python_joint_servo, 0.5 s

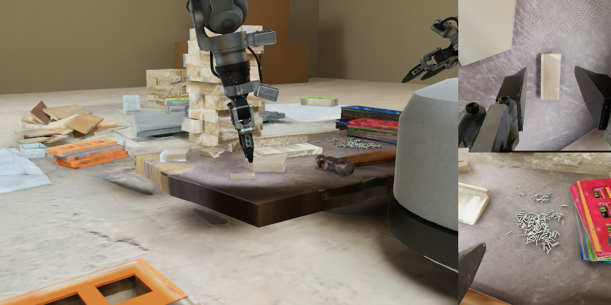R joints -115 72 27 123 11 -15 3, 292 -209 183, 79 12 -60, 16 -99 2, 101. L joints 0 -37 81 -87 0 8 44, 344 249 50, -8 -16 -98, -89 45 0, 40. Camera -371 772 260, 81 -54 -23, -55 -83 -1
right.servo_j([-2.003, 1.250, 0.465, 2.143, 0.195, -0.261, 0.059])
right.gripper.move(0.101)
left.servo_j([0.006, -0.652, 1.416, -1.521, 0.001, 0.133, 0.768])
left.gripper.move(0.040)

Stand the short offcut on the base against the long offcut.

left.servo_j([0.019, -0.668, 1.424, -1.499, 0.011, 0.130, 0.755])
